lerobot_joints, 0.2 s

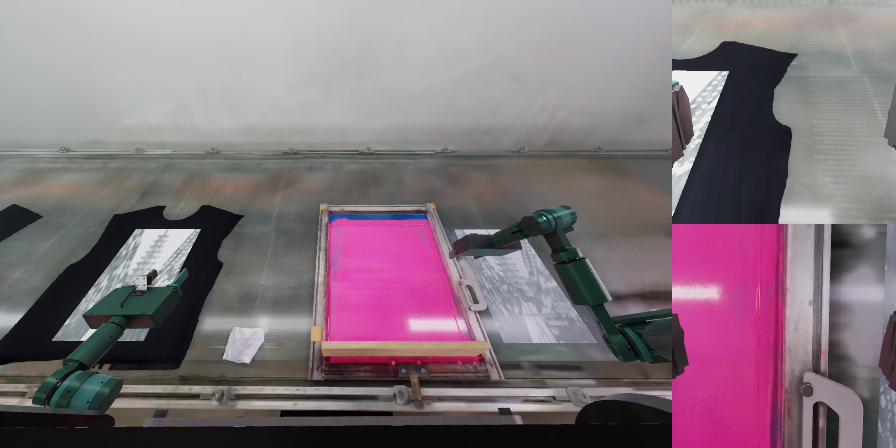R joints -87 53 101 -108 35 95 17, 510 -455 151, 34 3 -94, 0 -100 -3, 80. L joints 117 98 -92 -121 27 28 -23, 383 475 251, 92 1 -39, 1 -100 0, 80. Torso joints 30. Base. Camera 60 -3 833, 66 0 -75, 0 -100 0
{"right_j1.pos": -86.7, "right_j2.pos": 53.5, "right_j3.pos": 101.3, "right_j4.pos": -108.3, "right_j5.pos": 35.2, "right_j6.pos": 94.6, "right_j7.pos": 17.2, "right_grip.pos": 100, "left_j1.pos": 117.3, "left_j2.pos": 97.9, "left_j3.pos": -91.5, "left_j4.pos": -121.1, "left_j5.pos": 27.0, "left_j6.pos": 28.1, "left_j7.pos": -23.3, "left_grip.pos": 100, "t1.pos": 30.0, "forward.pos": 0.0, "left.pos": 0.0, "turn_left.pos": 0.0}

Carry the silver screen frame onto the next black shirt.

{"right_j1.pos": -89.5, "right_j2.pos": 50.7, "right_j3.pos": 96.5, "right_j4.pos": -105.2, "right_j5.pos": 35.8, "right_j6.pos": 84.6, "right_j7.pos": 20.2, "right_grip.pos": 100, "left_j1.pos": 117.3, "left_j2.pos": 97.9, "left_j3.pos": -91.5, "left_j4.pos": -121.1, "left_j5.pos": 27.0, "left_j6.pos": 28.1, "left_j7.pos": -23.3, "left_grip.pos": 100, "t1.pos": 30.0, "forward.pos": -0.3, "left.pos": 0.0, "turn_left.pos": 0.0}
